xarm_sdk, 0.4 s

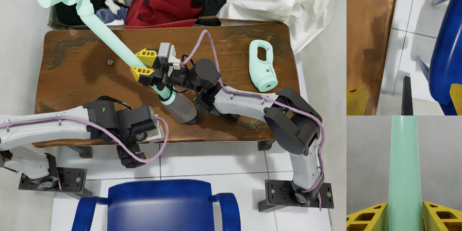R 271 119 304, 11 95 28, 99 -12 1, 32. L 91 123 140, 6 -17 -98, -94 -35 0, 85. Camera -167 -9 1015, 38 3 -92, 6 -100 0
right.set_servo_cartesian([270.9, 119.3, 303.9, 1.8, -73.7, -98.6])
right.set_gripper_position(292)
left.set_servo_cartesian([91.1, 122.5, 139.9, -179.9, -10.5, -69.4])
left.set_gripper_position(769)

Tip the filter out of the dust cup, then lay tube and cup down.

right.set_servo_cartesian([280.7, 110.2, 304.6, 3.0, -71.7, -102.9])
right.set_gripper_position(0)
left.set_servo_cartesian([91.1, 122.6, 139.9, -180.0, -10.5, -69.3])
left.set_gripper_position(766)
